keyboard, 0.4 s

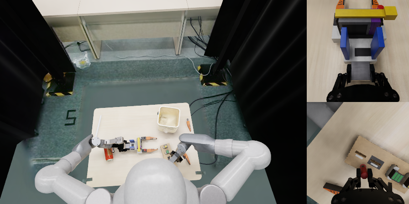R 124 1230 193, -18 97 -19, -73 0 68, 14. L -213 1272 295, 77 64 6, 8 0 -100, 36. Camera 1299, -1 89 46, 100 2 0

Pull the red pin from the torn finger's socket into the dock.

R> f10 s1 x14 L> x36
